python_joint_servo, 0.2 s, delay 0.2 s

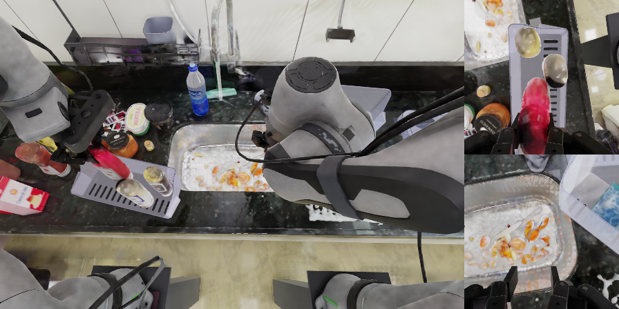R joints 16 -12 13 -157 -10 154 47, 390 -113 309, 21 -3 -98, -17 -99 -1, 44. L joints -35 -48 37 -157 29 111 80, 317 336 406, -4 1 -100, -98 21 4, 31. Camera 74 -3 863, 47 2 -88, 2 -100 -1
right.servo_j([0.279, -0.213, 0.231, -2.735, -0.177, 2.687, 0.822])
right.gripper.move(0.044)
left.servo_j([-0.618, -0.834, 0.644, -2.744, 0.506, 1.929, 1.405])
left.gripper.move(0.031)

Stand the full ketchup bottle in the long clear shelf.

left.servo_j([-0.615, -0.848, 0.647, -2.743, 0.513, 1.961, 1.409])
left.gripper.move(0.000)
